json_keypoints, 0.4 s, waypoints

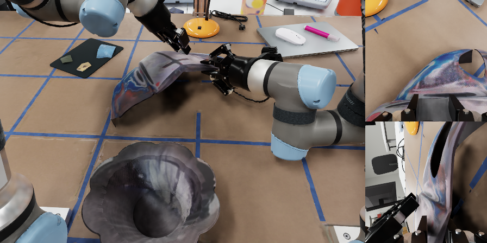R 507 -15 87, 67 65 -34, -33 -15 -93, 22. L 590 55 90, 26 -50 -83, -67 -71 22, 39. Camera -68 11 481, 68 5 -73, 6 -100 -1
{"right": {"points": [426.6, -93.3, 128.1, 514.3, -11.7, 106.3, 500.4, -18.0, 67.1]}, "left": {"points": [559.0, 114.5, 189.2, 569.9, 34.0, 96.1, 609.5, 75.6, 83.3]}}

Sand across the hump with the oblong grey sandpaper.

{"right": {"points": [426.5, -93.4, 128.1, 510.7, -13.3, 96.2, 504.0, -16.4, 77.2]}, "left": {"points": [563.9, 108.5, 184.8, 586.1, 42.6, 86.5, 599.5, 56.8, 82.0]}}
